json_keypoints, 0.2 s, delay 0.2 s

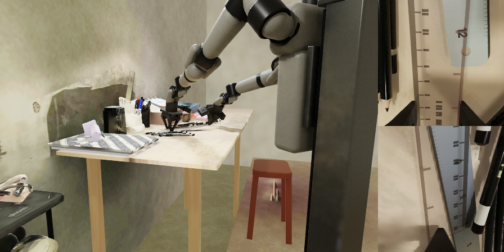R 669 -72 13, 54 9 -84, 83 13 54, 0. L 624 180 14, 16 3 -99, -96 -23 -16, 29. Camera -612 684 268, 88 -43 -18, -44 -90 0
{"right": {"points": [605.0, -82.5, 114.2, 661.0, -73.1, 8.0, 677.6, -70.5, 18.9]}, "left": {"points": [604.8, 176.0, 132.7, 600.5, 174.3, 10.4, 647.4, 185.3, 18.3]}}

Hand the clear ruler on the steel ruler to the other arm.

{"right": {"points": [604.7, -82.7, 113.1, 659.9, -73.3, 6.5, 676.5, -70.7, 17.3]}, "left": {"points": [605.4, 176.4, 132.1, 605.2, 175.8, 10.5, 643.6, 184.9, 17.0]}}
